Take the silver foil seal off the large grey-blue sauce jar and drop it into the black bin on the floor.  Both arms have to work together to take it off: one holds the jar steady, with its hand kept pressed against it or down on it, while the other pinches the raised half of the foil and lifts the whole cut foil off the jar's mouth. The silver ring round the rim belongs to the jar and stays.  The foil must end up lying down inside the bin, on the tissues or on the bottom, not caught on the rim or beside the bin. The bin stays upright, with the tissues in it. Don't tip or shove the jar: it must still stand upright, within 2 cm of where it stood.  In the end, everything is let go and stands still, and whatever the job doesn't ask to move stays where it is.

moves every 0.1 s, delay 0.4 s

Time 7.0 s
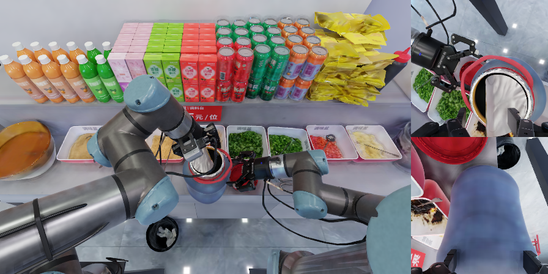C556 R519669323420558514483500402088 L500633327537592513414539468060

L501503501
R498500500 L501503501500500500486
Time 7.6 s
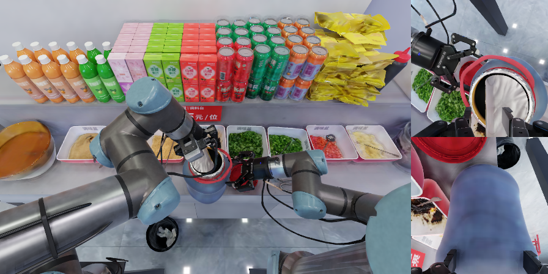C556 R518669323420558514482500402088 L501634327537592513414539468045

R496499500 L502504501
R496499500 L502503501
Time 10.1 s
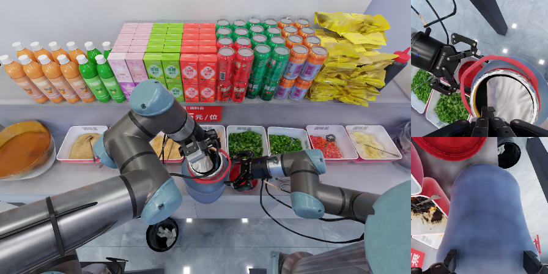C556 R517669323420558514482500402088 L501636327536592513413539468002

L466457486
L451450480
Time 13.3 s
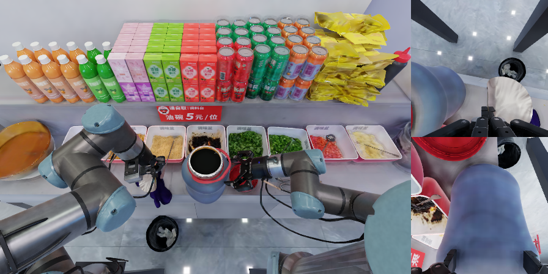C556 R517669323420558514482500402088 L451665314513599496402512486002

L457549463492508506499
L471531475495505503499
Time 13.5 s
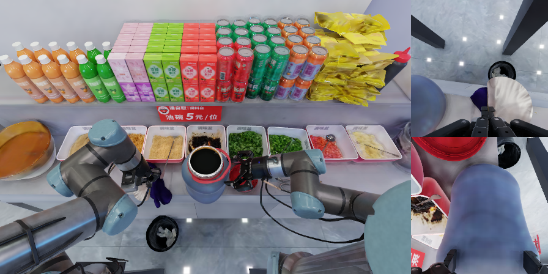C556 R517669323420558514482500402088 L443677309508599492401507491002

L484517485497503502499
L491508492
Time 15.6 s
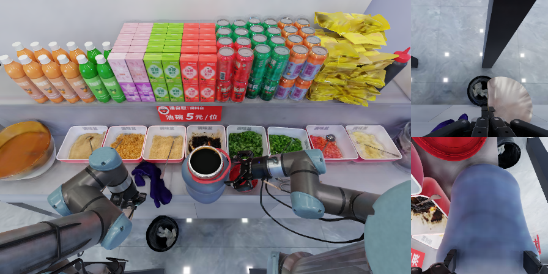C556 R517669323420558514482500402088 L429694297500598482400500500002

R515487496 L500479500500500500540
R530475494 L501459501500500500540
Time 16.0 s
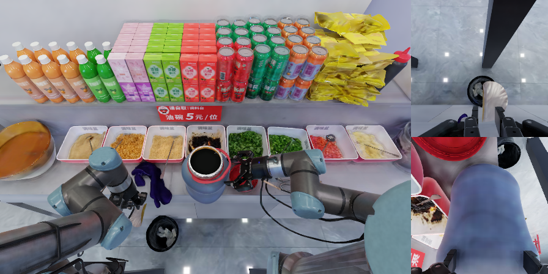C556 R517669323420558514482500402088 L429694297500598482400500500040

R558452489 L500423501501500499529
R553456490 L500429500500500499514
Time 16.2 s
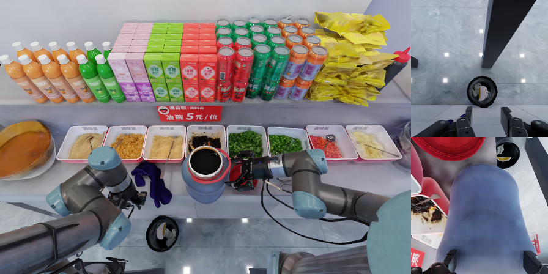C556 R519667322419558514483499402088 L429691297499598482400500500048

R545461490 L500438500500500499507
R531472493 L500456499
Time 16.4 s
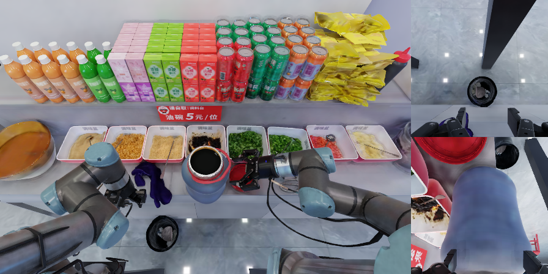C556 R525662322420558514483499402088 L429684297499598482400499500074

R519482495 L500472500
R511490497 L500484500
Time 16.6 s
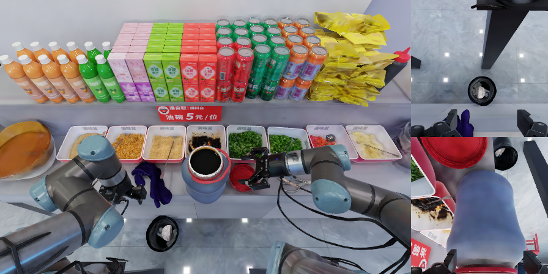C556 R532657321420558514482499402088 L429675297500598483400500500085

R505495498 L500492500
R503498499 L500495500
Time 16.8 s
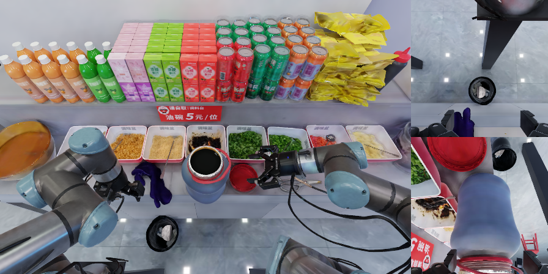C556 R537652320419558514482499402088 L429668297500598482400500500088

L500497501
L501498501
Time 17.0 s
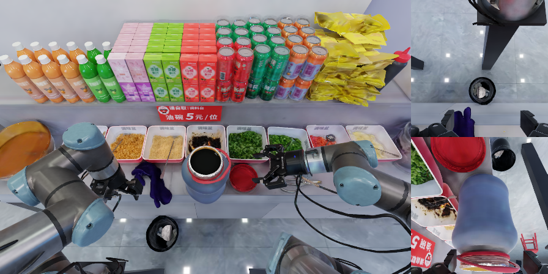C556 R539651319419558514483499402088 L429665297500598482400500500088

L501498501
hold
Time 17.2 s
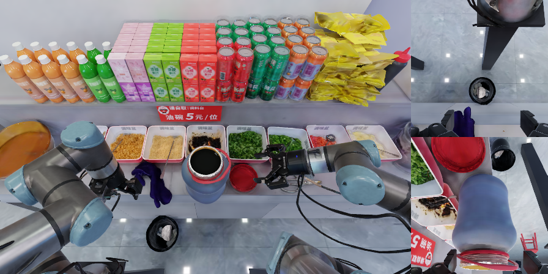C556 R540650319419557514483499402088 L429665297500598482400500500088

hold
hold
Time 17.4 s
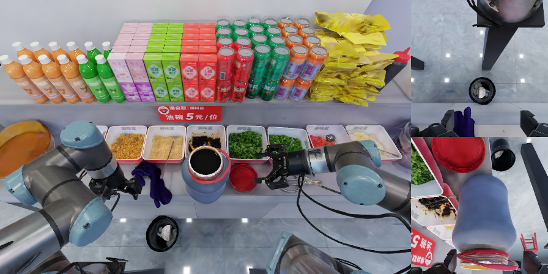C556 R540650319419557514483499402088 L429664297500598482400500500088

hold
hold
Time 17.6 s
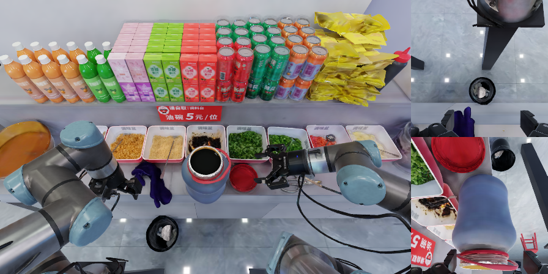C556 R540650319419557514483500402088 L429664297500598482400500500088

hold
hold
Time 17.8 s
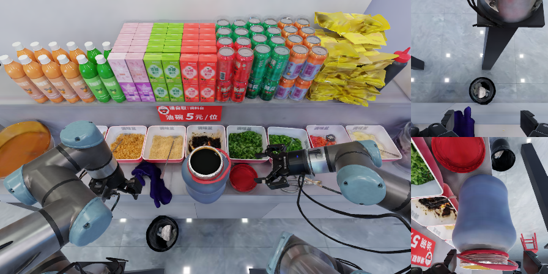C556 R540650319419558514483500402088 L429664297500598482400500500088

hold
hold
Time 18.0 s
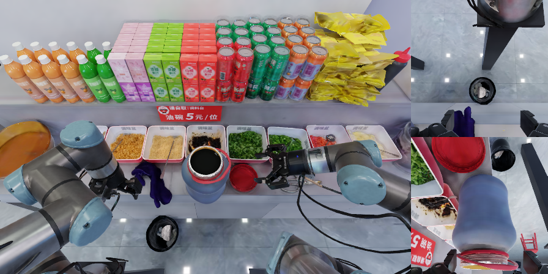C556 R540650319419558514483500402088 L429664297500598482400500500088

hold
hold
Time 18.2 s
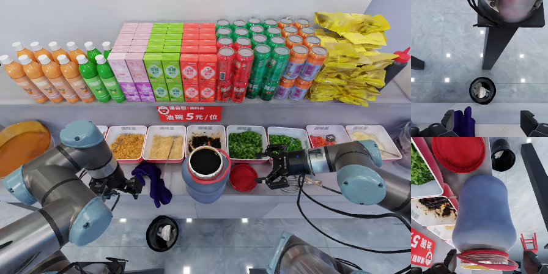C556 R540650319419558514483500402088 L429664297500598482400500500088

hold
hold
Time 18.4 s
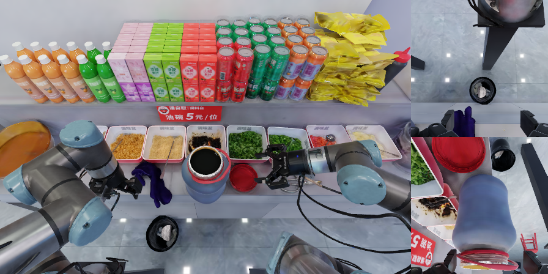C556 R540650319419558514483500402088 L429664297500598483400500500088

done
